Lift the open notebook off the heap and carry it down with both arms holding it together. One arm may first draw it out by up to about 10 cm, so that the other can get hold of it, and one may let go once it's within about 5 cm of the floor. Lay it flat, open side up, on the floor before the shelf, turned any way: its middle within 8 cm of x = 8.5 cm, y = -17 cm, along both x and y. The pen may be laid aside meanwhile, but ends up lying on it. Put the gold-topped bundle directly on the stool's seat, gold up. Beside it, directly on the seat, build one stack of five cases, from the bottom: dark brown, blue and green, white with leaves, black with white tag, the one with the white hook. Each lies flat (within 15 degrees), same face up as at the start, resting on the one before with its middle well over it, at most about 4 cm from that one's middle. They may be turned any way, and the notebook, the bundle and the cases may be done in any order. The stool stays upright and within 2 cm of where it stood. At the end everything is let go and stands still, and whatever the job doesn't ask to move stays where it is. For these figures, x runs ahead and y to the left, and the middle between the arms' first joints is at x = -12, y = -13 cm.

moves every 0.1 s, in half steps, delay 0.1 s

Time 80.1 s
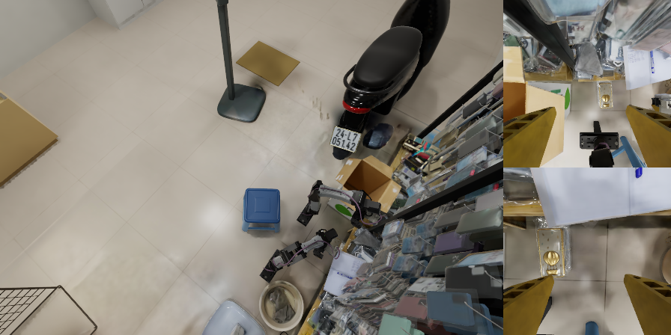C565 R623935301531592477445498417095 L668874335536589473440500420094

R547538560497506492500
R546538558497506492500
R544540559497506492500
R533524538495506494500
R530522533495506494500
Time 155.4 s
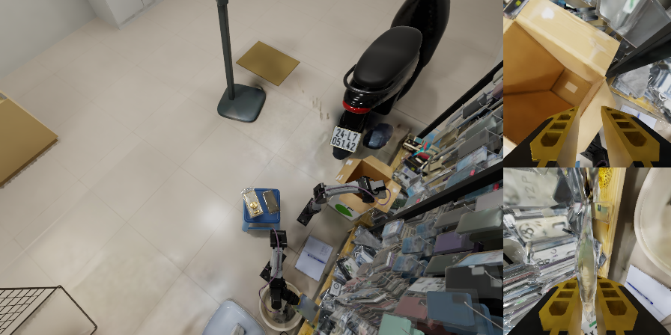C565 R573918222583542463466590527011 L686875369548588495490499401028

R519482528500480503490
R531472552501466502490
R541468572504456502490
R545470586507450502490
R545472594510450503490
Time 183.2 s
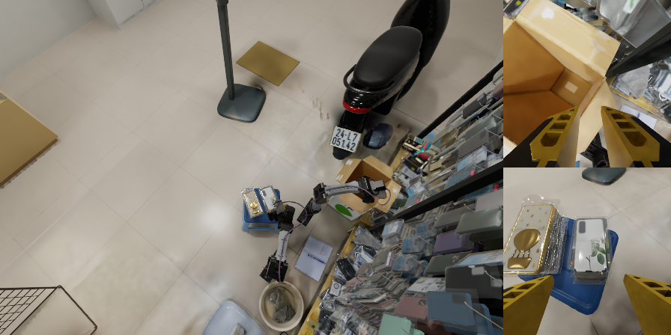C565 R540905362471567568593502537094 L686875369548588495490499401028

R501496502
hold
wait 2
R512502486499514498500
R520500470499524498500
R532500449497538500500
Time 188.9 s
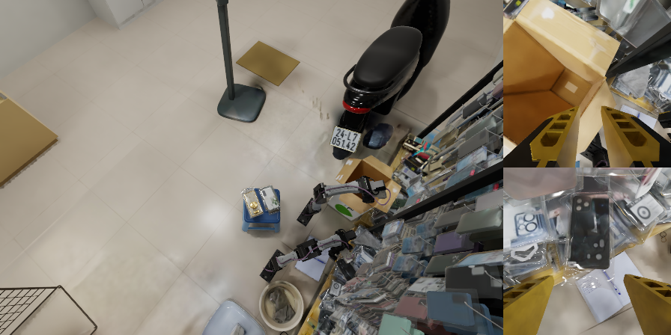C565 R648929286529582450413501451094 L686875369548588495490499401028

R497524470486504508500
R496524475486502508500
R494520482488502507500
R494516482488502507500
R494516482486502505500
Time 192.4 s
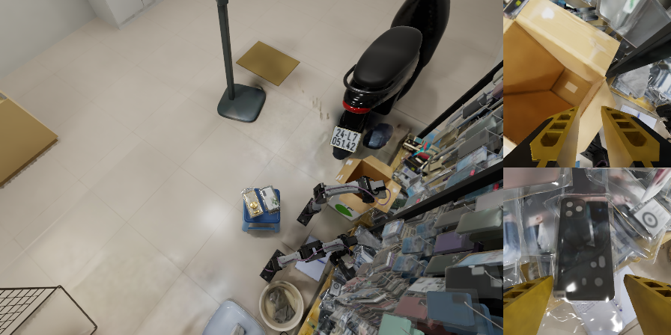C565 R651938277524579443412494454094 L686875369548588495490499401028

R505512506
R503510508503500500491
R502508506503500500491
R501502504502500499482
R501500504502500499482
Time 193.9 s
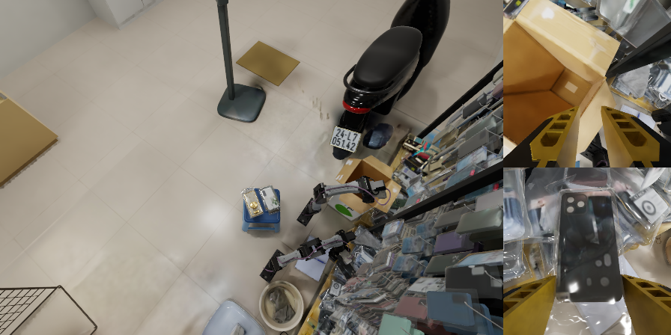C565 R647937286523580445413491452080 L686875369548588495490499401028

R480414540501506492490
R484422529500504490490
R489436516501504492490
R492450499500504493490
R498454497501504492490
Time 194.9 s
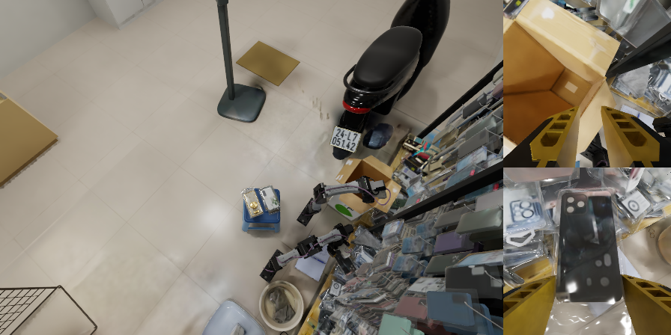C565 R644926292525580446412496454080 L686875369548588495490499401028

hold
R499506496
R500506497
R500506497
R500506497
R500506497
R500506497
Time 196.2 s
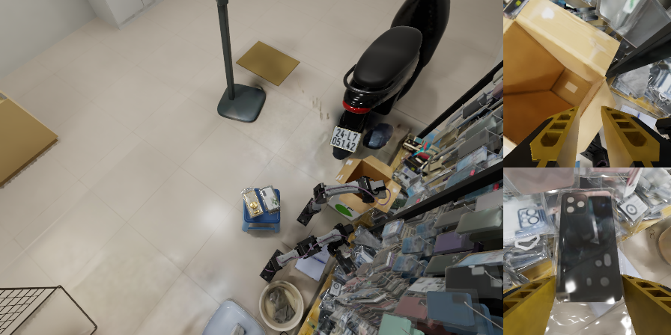C565 R642928290524579444412492452080 L686875369548588495490499401028

R445448526504452495490
R446432535507444490490
R449436536507442490490
R446450535508440494490
R445460536506440498490
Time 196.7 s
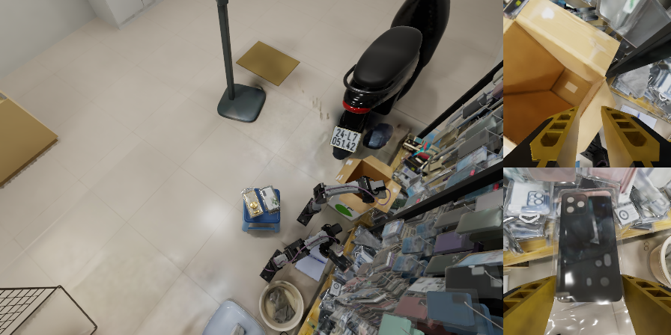C565 R628919293540578453431493428080 L686875369548588495490499401028

R443462540507440500490
R441462544509438498490
R438462544510438500490
R435464544508438501490
R436466545508438501490
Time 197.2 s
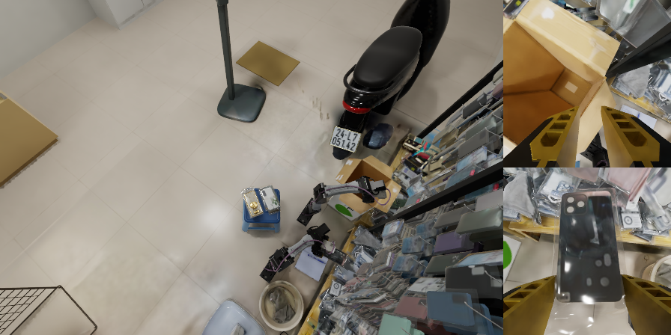C565 R614911297554578470459493409080 L686875369548588495490499401028

R432472546507436502490
R430476547508436504490
R426480548506436505490
R424484549506436505490
R421488552505436506490
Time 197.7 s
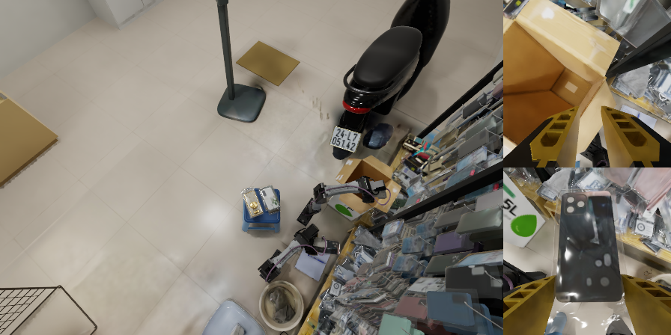C565 R601904303562578492493495400080 L686875369548588495490499401028

R420492553505436506490
R420492553503438508490
R418496554503438508490
R419498556503438508490
R418502557505438506490
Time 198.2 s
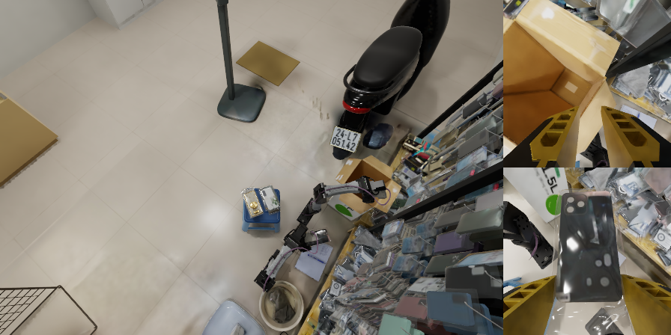C565 R586901312560579514529494405080 L686875369548588495490499401028

R418502557505440506490
R419502558506440508490
R420500560506440508490
R424502562506440508490
R424500565508440507490
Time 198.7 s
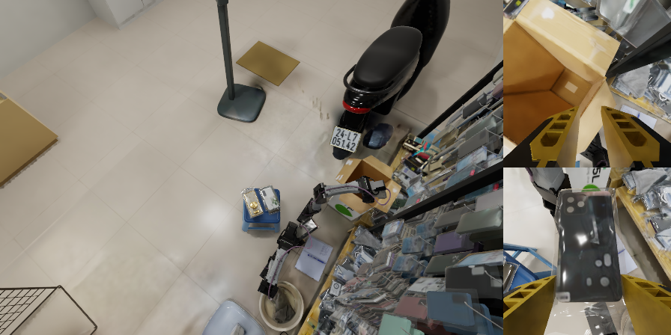C565 R572901321550580533561494421080 L686875369548588495490499401028

R427500570508440507490
R428500574509438506490
R432498583510438507490
R434496589512436506490
R436498595510436507490
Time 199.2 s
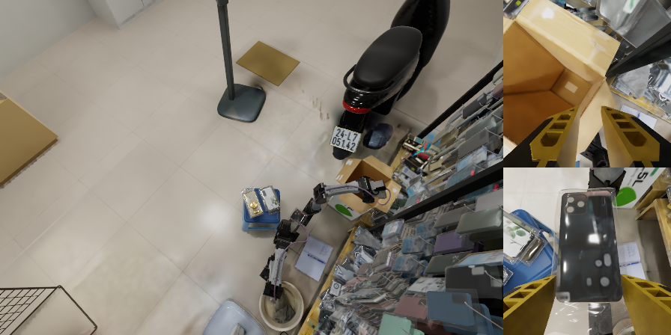C565 R561902330536582545583494445080 L686875369548588495490499401028

R438494601515434506490
R439488606518434507490
R439482608520432507490
R437472612523432508490
R436468615524430509490
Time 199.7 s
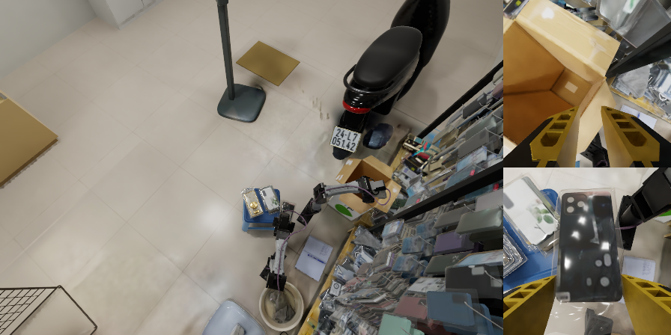C565 R553908344517586549597495475080 L686875369548588495490499401028

R436466615524430509490
R434468612524430509490
R432468609524428509490
R430468607523428510490
R434480599523432510490
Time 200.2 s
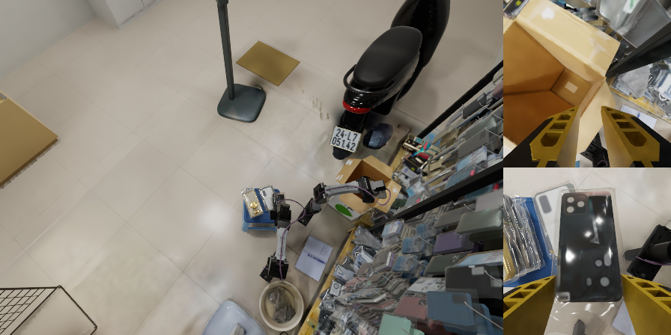C565 R546909360496586551600498510080 L686875369548588495490499401028

R437492590523438510490
R447512562522452509490
R456522545522466509490
R465520534522476509490
R469524526517482510490
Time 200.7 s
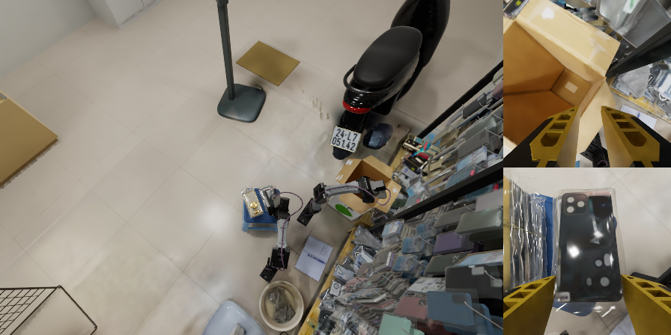C565 R542916368485585551595499530080 L686875369548588495490499401028

R471518524516484511490
R471514524516486511490
R472508519513486510490
R474504515510486510490
R473504510508488511490
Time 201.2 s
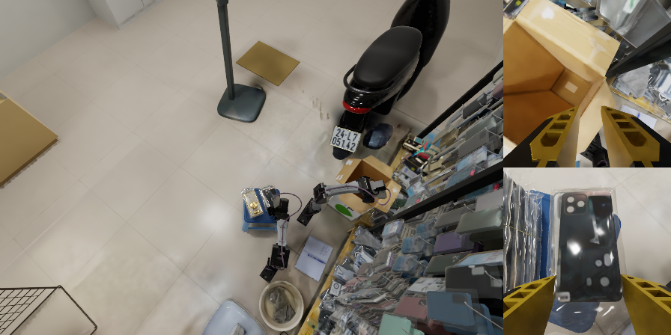C565 R541919370484583554595498531080 L686875369548588495490499401028

R473504508507488510490
R475504506507488510490
R474502505507488510490
R474502505506488511515
R474502505504488509515
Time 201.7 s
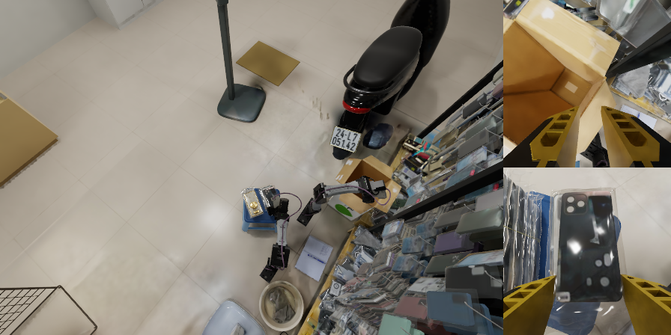C565 R541920371484582555595498531083 L686875369548588495490499401028

R475500504504488509512
R476498505504488509500
R484482502506492508500
R490468500505494506500
R498452494505498504500
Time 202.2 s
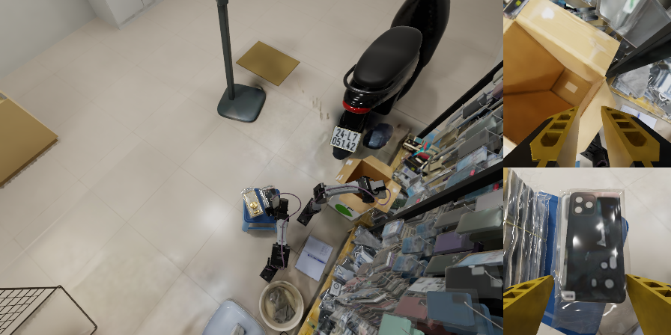C565 R538920370479581555593501536094 L686875369548588495490499401028

R503434488
R509412486506500501500
R510400483507500500500
R512402479
R513410470
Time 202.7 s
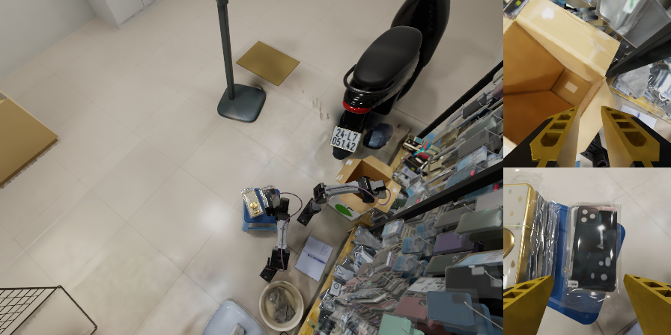C565 R538910369477580556593501537094 L686875369548588495490499401028

R508436474
R507456480
R504474485
R506476491
R506474495
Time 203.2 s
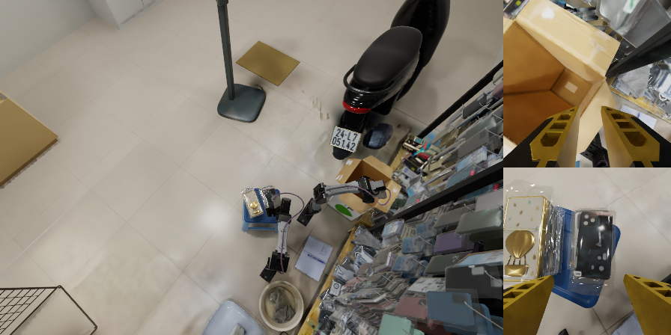C565 R539905366477581554593502537094 L686875369548588495490499401028

R506472498
R504472499
R503478500
R502488499
hold
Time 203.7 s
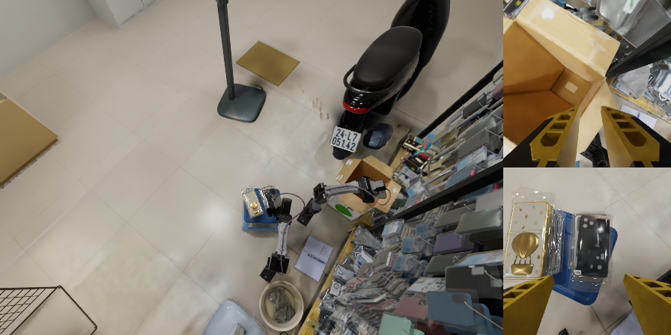C565 R539901366477580556593501537094 L686875369548588495490499401028

hold
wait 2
R509502486500508500500
R519500468503518500500
R531500444504532502500
R540506427504542502500
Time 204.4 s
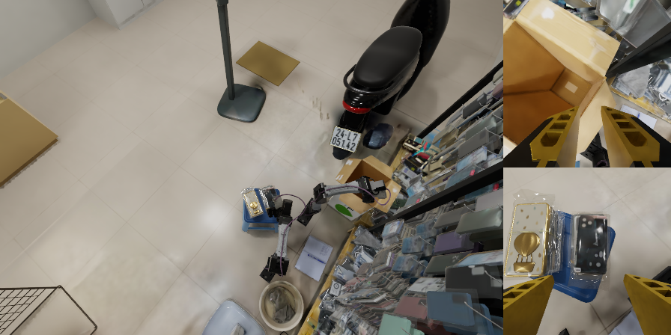C565 R541900361480578559595501532094 L686875369548588495490499401028

R546510425503548500500
R550514427501552502500
R553516428501554502500
R554518425500554503500
R554520422497556502500
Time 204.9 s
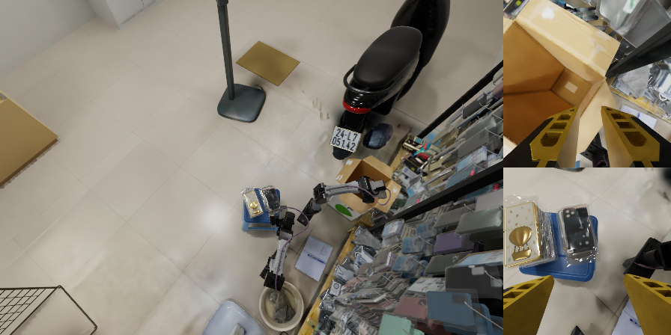C565 R549897346497574567600500504094 L686875369548588495490499401028

R556522421497554502500
R560526423495556504500
R564530422495556504500
R568530427495554504500
R569532428496554505500
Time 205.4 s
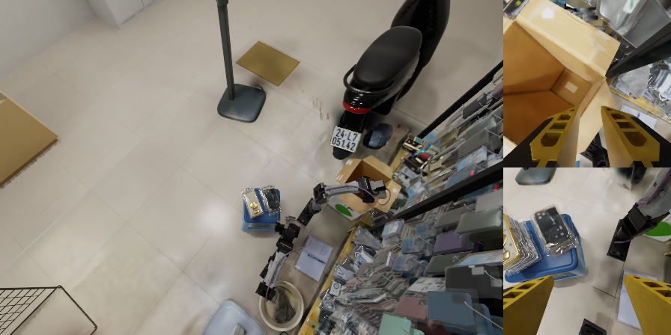C565 R560896332518571568596502472094 L686875369548588495490499401028

R571530434498552504500
R572532439498550504500
R572532443498548504500
R575528446500548503500
R576524455503546500500
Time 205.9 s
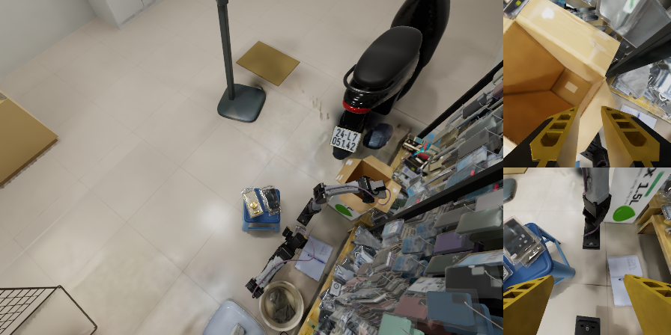C565 R575898319540570559581503442094 L686875369548588495490499401028

R580520460504546499500
R585520464505546496500
R591520464505548496500
R595524466504548495500
R598522467504550495500
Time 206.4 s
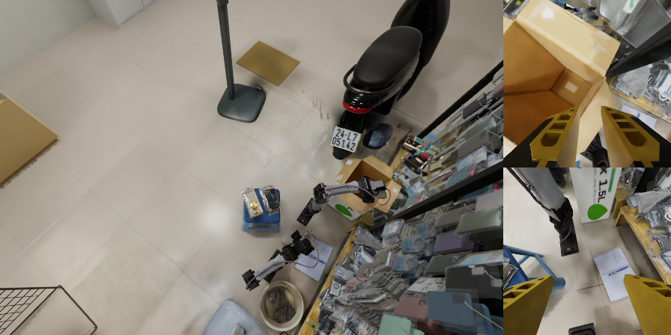C565 R589901311555569548562505422094 L686875369548588495490499401028

R600522470504552492500
R602520469506554491500
R604522469504556489500
R607520470503558488500
R607520472502558486500
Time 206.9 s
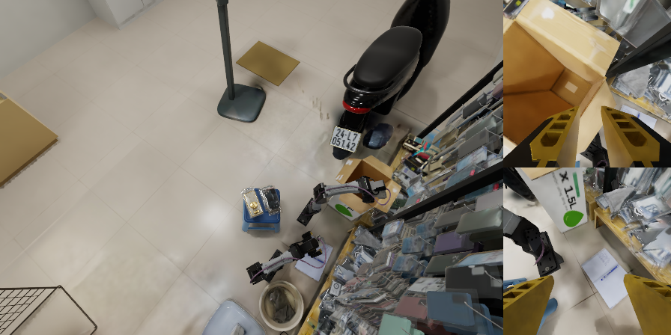C565 R606905307566568531538506408094 L686875369548588495490499401028

R605518474504558485500
R605510474504560482500
R606500475504560479500
R610494477505560476500
R610492477504560475500
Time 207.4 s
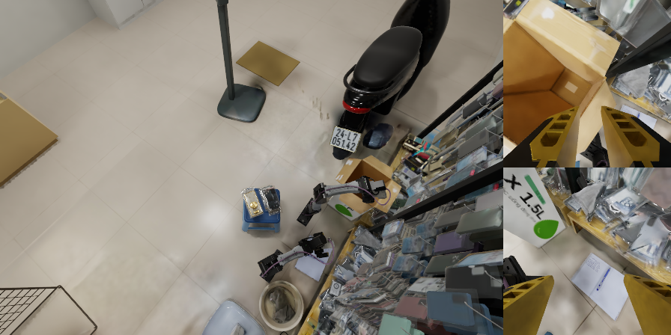C565 R624913304572569509509504400094 L686875369548588495490499401028

R609494476505560476500
R605498474503560478500
R602500473503560478500
R598504474502560479500
R594506472500560480500
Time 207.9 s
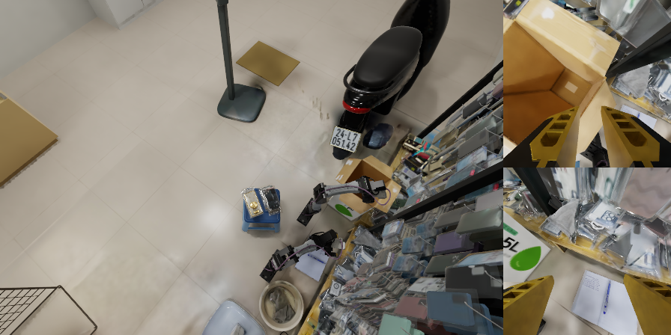C565 R643916302576564487479505402094 L686875369548588495490499401028

R591508472500560483500
R587512470500560483500
R582520466498562487500
R573528458496560491500
R560530457494554492500
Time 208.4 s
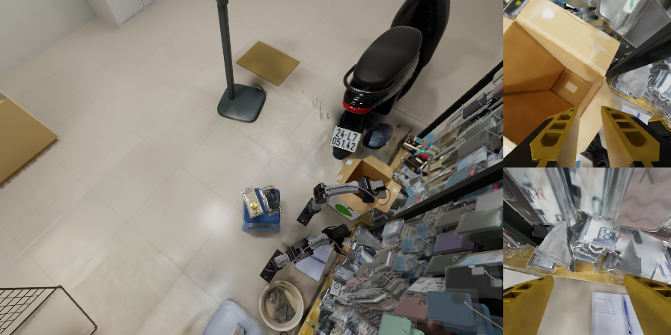C565 R663918302574559467452511413094 L686875369548588495490499401028

R538528457494544495500
R525526456492536496500
R519526458492528499500
R518526461490524500500
R515528464490522500500
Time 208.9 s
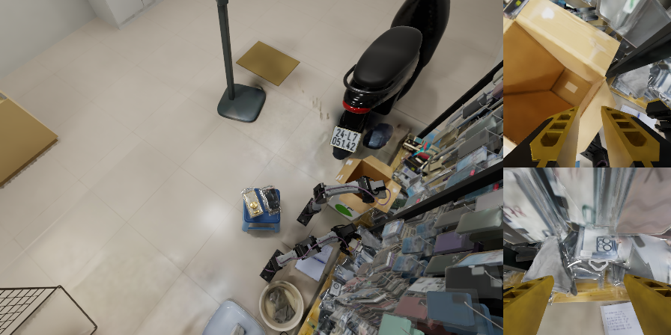C565 R671920297569558456439513422094 L686875369548588495490499401028

R508526471490518500500
R505524474490514500500
R504522472490512500500
R507522470490512500500
R510522470490512500500
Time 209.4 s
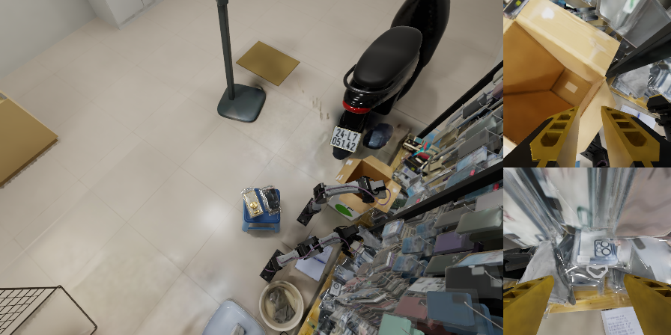C565 R673921295567558453436513424094 L686875369548588495490499401028

R512524473490510500500
R507522480490508500500
R504520485490508500500
R503516488492506499500
R502516489492506499500
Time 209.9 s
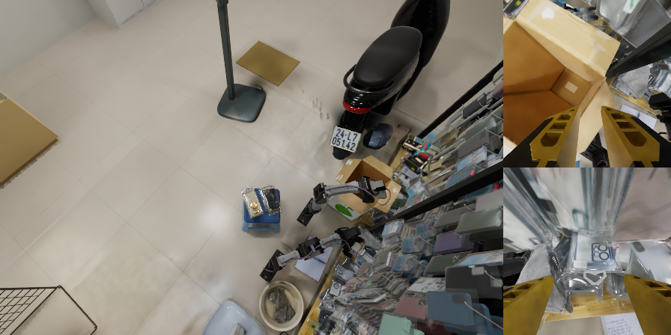C565 R675922293566558452435512425094 L686875369548588495490499401028

R502516489492506499500
R502518489490506500500
R500516487490506500500
R498512491493506500500
R498502494494504499500
R499498496
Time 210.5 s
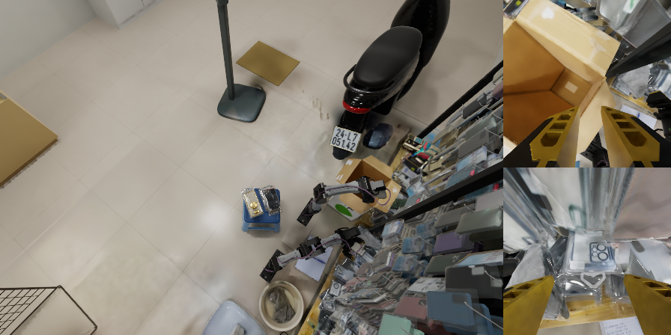C565 R675925291565556448433509426094 L686875369548588495490499401028

hold
hold
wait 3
R506506495501498502500
R512510486501496502500
R519514478503494500500
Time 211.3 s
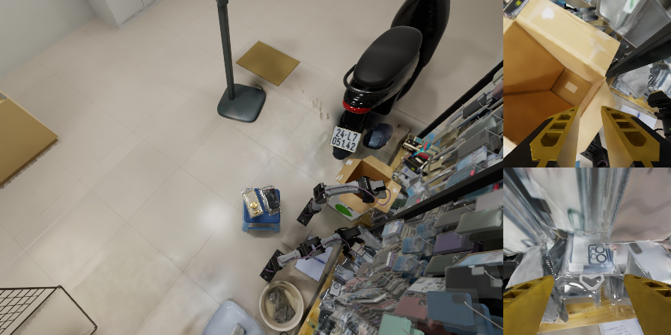C565 R675924291565555447432509427094 L686875369548588495490499401028

R524518475503492500500
R522526479504490502500
R518534484502488503500
R514540492504488505500
R513540498504490505500
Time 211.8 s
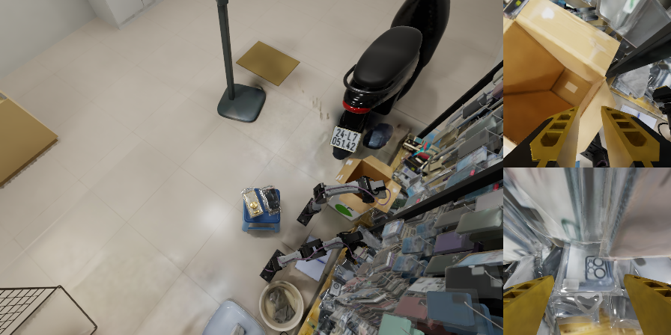C565 R679926285566554448434510426094 L686875369548588495490499401028

R510536500504492505500
R507534502505492504500
R504526505504494502500
R502520503504494502500
R500518503505494504500
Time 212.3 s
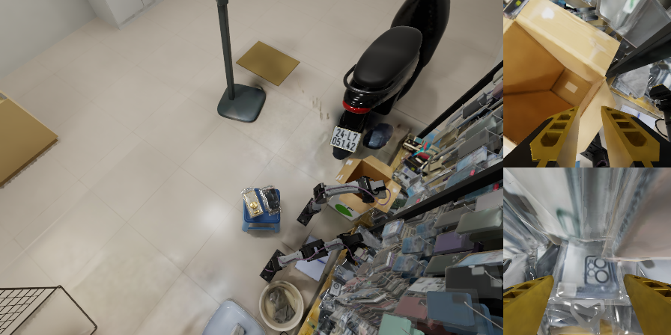C565 R681929284567554449435510425094 L686875369548588495490499401028

R498520504504494505500
R497520502504496505500
R497522502504496505500
R498518501504496505491
R498512501502498503491
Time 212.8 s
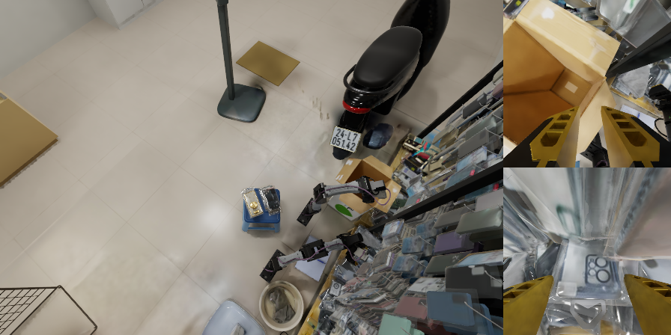C565 R681931284567555450436510424091 L686875369548588495490499401028

R500504500501498502482
R498500501500500500482
R498500501500500500482
R498498501500500500491
R492488506500500500491
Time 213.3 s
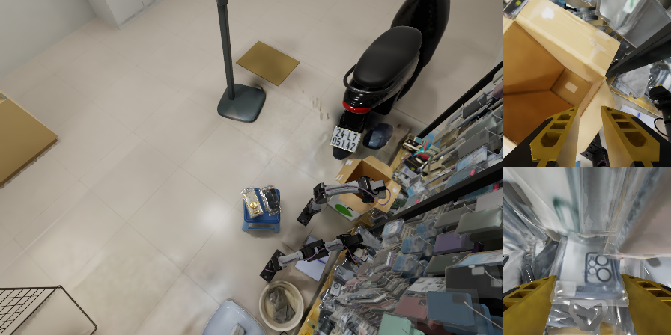C565 R681931284567556451436510424082 L686875369548588495490499401028

R485478514500500500491
R467478530
R450478543
R434476559
R429476568
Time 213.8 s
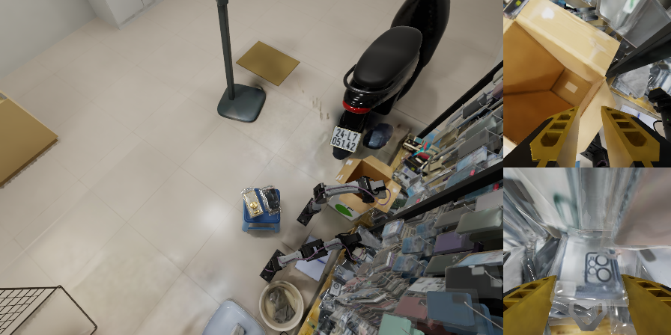C565 R677931288567555451436509423082 L686875369548588495490499401028

R428476564
R428476561
R448478544
R453472540
R455466534
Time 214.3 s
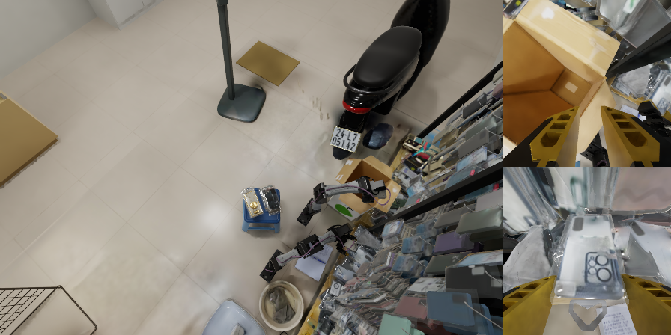C565 R667930299567555451437509423082 L686875369548588495490499401028

R453462530
R461464522
R458450524
R453436528499504496490
R461436522499504496490
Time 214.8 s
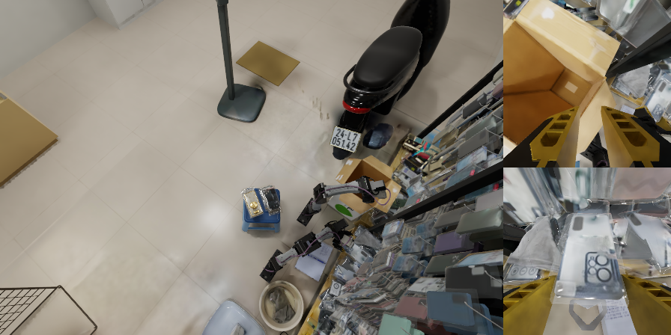C565 R660929305566558452437508422082 L686875369548588495490499401028

R474440512500506493490
R489444496500508490490
R497446492500508490490
R500446493500506490490
R500444493500506487490
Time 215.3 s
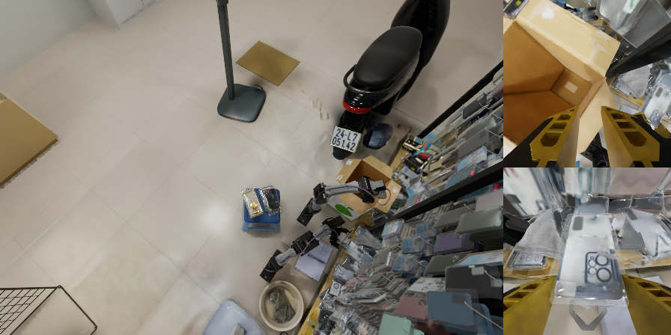C565 R656928308565559452438505422082 L686875369548588495490499401028

R502448496500506487490
R506456498500504487490
R506474498500504493490
R502496499
R500506500
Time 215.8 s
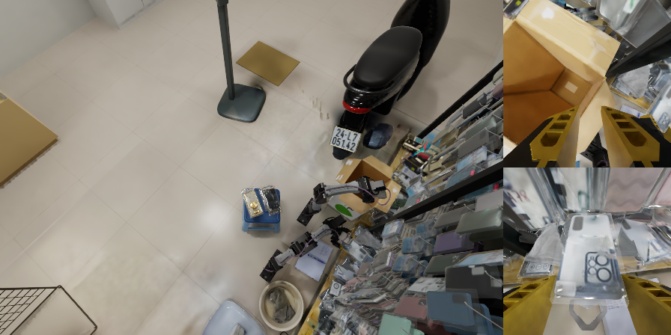C565 R657921307567555451436510424082 L686875369548588495490499401028

R498508501
R500510500
R500510500
R500510500
R501508502
R501508502
R501508502
R500508500
R483500500498488501490
R464494499498478501490
R439482498498466501490
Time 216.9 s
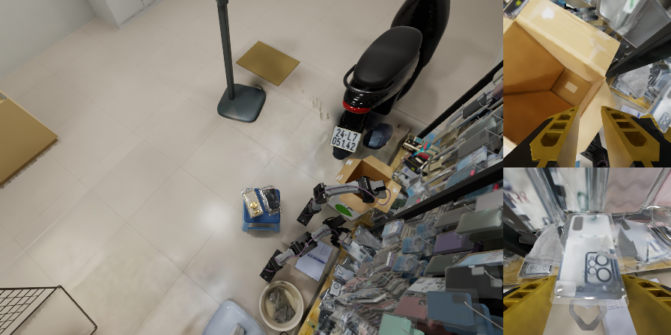C565 R655923306567555450437507422082 L686875369548588495490499401028

R429456506503454498490
R432438519508446494490
R434438525508442494490
R434450525505440496490
R429460526504440499490
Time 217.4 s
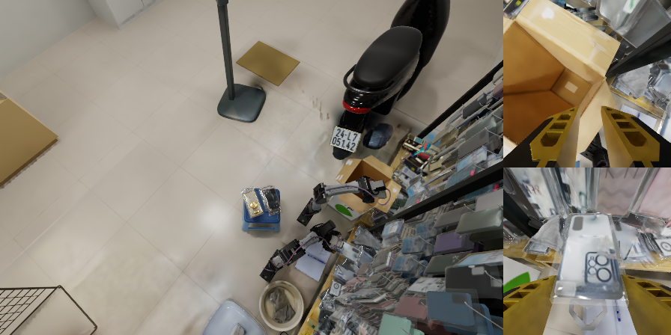C565 R638915303577555469459506409082 L686875369548588495490499401028

R425466526503438500490
R423464528503438500490
R420466527503436500490
R419468526501436502490
R414476525498436504490
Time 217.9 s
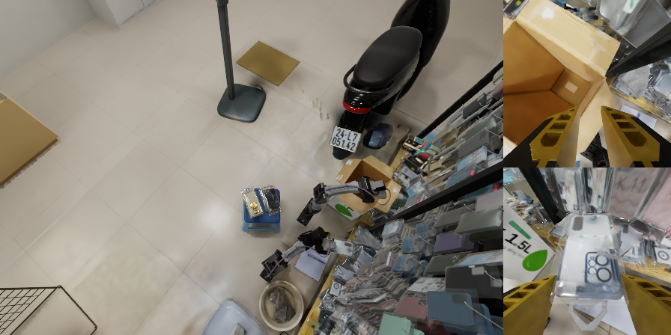C565 R623906304584554495489508401082 L686875369548588495490499401028

R410482523496436505490
R406490525495434506490
R403496528493434508490
R402500533494434509490
R400504537494434509490
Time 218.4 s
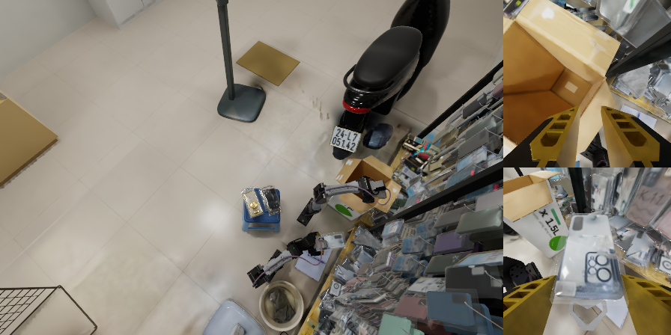C565 R607898306582553522522507403082 L686875369548588495490499401028

R398508541494432509490
R398510547493432508490
R397510552495432506490
R397506560496432505490
R400506563496434505490
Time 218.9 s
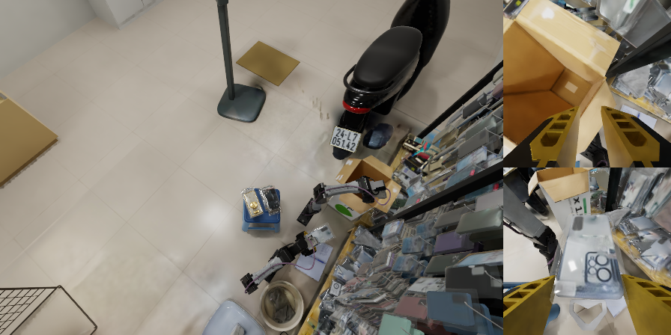C565 R590896311570555546552504415082 L686875369548588495490499401028

R401500562500436503490
R405492564503438500490
R408486564504440499490
R412482566506440498490
R416480568506440498490
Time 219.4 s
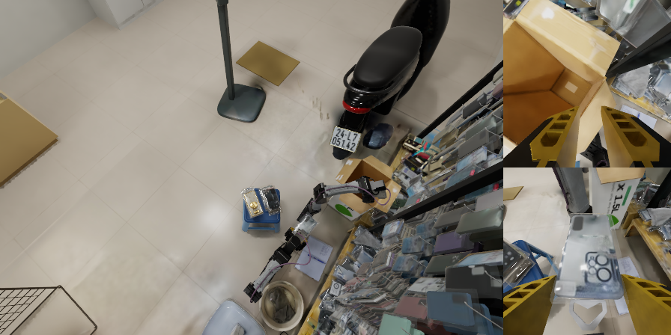C565 R573899321548560564579503439082 L686875369548588495490499401028

R421478572508440497490
R423480578508440497490
R429484586509440498490
R433478590512440496490
R439474596516440495490
